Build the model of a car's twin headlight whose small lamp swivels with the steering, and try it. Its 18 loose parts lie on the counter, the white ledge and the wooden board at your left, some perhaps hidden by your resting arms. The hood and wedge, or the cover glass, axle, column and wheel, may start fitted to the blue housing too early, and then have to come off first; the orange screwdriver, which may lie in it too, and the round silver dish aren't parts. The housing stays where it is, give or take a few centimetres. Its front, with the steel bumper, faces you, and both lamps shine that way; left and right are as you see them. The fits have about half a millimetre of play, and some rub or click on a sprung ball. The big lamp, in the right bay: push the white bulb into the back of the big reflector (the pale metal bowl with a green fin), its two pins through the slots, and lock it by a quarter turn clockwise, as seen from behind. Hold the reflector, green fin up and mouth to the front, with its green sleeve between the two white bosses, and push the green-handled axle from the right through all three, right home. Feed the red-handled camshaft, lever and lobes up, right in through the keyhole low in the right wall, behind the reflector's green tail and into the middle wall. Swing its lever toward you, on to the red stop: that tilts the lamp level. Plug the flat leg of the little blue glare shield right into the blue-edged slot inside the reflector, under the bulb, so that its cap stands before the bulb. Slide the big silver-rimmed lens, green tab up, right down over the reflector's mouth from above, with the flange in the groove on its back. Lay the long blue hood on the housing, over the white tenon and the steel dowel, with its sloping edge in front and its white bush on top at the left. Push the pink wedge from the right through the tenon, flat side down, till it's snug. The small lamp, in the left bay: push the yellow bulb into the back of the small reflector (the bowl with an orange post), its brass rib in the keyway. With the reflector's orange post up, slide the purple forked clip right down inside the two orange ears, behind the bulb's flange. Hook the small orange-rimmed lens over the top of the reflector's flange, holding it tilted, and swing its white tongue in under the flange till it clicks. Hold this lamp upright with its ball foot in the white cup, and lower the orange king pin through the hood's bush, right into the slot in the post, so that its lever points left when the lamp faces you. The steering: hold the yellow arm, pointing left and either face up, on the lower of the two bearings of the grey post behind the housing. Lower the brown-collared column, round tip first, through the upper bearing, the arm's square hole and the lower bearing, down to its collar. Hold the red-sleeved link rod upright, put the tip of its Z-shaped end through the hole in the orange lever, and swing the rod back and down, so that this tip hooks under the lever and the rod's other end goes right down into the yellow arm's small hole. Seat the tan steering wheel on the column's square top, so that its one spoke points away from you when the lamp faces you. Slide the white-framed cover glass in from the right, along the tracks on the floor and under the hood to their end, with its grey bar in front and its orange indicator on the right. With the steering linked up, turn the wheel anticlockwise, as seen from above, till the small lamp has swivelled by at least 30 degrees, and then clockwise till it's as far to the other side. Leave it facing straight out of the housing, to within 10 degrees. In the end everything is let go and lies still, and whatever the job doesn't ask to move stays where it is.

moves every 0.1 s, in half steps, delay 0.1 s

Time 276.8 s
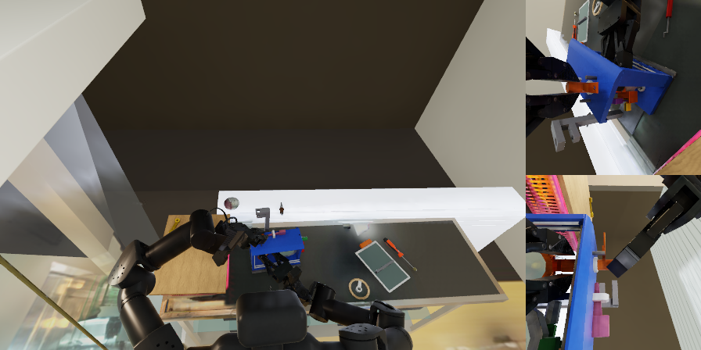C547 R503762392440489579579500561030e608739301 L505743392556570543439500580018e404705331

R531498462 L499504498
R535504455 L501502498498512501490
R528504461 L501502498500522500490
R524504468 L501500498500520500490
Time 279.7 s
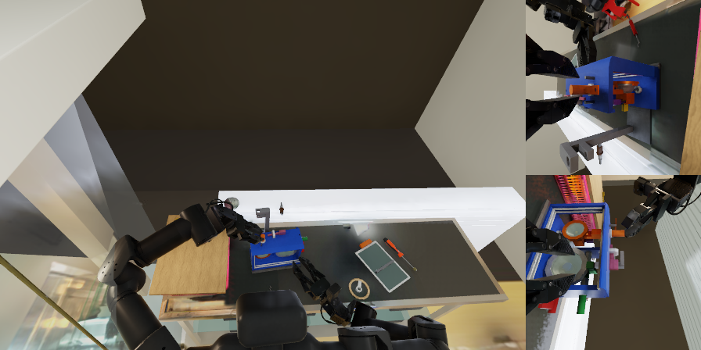C547 R543766377445498583583500555030e627718286 L501739389569571509486501599030e399695330

R596462545465532487509 L460466507477500478500
R561428561464534492507 L444468516465496466500
R536416573460534493500 L436466516457492458500
R502400585463530496500 L429468521456486455500
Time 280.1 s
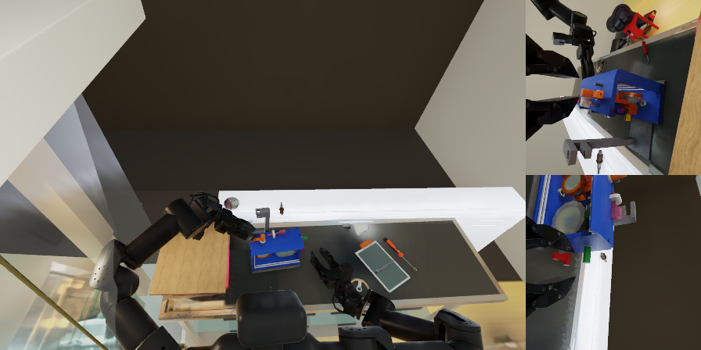C547 R563761387469529590595506531038e634698283 L493732389582557495489524597030e395696326

R484392596468528497500 L430470518456486455500
R459400610471522500500 L430476518456482456500
R441410621474518503500 L433478519456480456500
R430446624474512503500 L432482516454478457500
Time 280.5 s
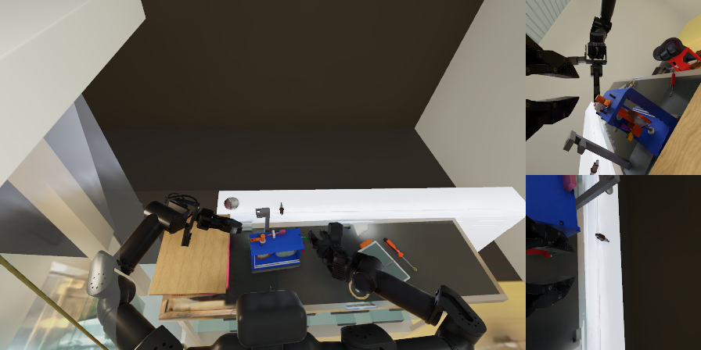C547 R561749404489558581599509507039e630699295 L480725391596524490495557582030e392701322

R417478622476508503500 L432486516455476459500
R415522608477506498500 L431490514455474461507
R415550593478502496500 L431494512454472463507
R419572580479502493500 L431502512453470466505
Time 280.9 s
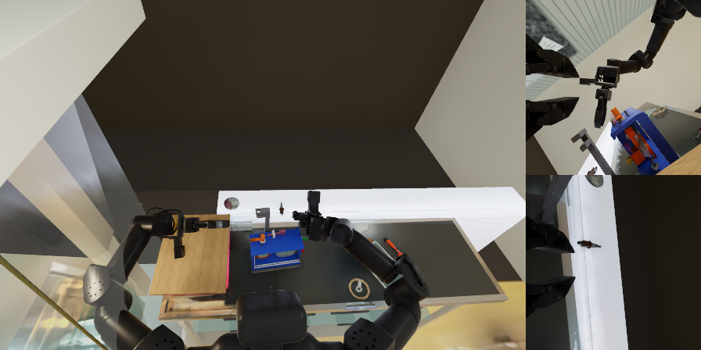C547 R546750426494572569600508499039e610710325 L467721393600492503505581558034e389706316

R423580572481502491500 L431506512453468466500
R435574554483502490500 L432512509451468468500
R448558542487502491500 L433516507451470468500
R474528524493500496500 L435522504452470470500
